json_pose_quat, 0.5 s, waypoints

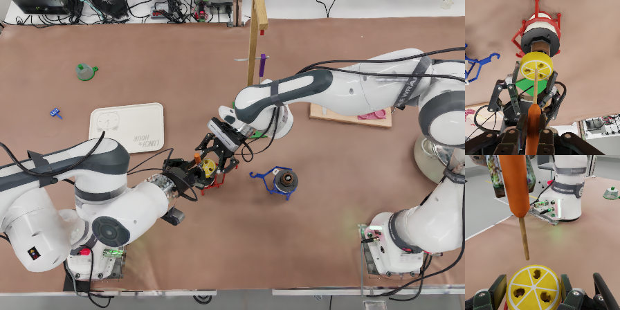R 198 121 167, -55 64 -54, 76 65 0, 65. L 172 136 281, 60 -33 -73, 49 87 0, 15. Camera -92 24 1045, 36 1 -93, 0 -100 -1
{"right": {"position": [0.198, 0.121, 0.167], "rotation": [0.437, -0.365, -0.797, -0.202], "gripper": 0.065}, "left": {"position": [0.172, 0.136, 0.281], "rotation": [0.359, 0.233, 0.899, -0.093], "gripper": 0.015}}

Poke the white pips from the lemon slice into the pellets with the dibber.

{"right": {"position": [0.224, 0.079, 0.210], "rotation": [0.438, -0.365, -0.797, -0.201], "gripper": 0.024}, "left": {"position": [0.183, 0.193, 0.282], "rotation": [0.302, 0.122, 0.945, -0.039], "gripper": 0.000}}
